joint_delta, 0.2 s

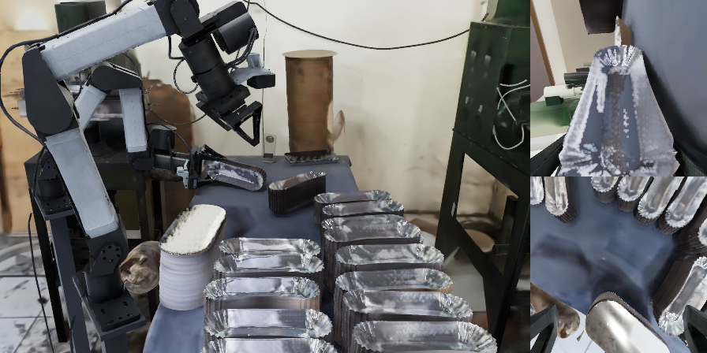R joints -14 78 98 -85 -7 -10, 273 -307 295, 45 2 -89, -2 -100 -3, 98. L joints -12 126 37 81 25 97, 436 96 50, 79 -60 -13, -6 13 -99, 64. Camera -151 -1054 554, 50 78 -38, 84 -54 0

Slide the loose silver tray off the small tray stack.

L511495497523510592493
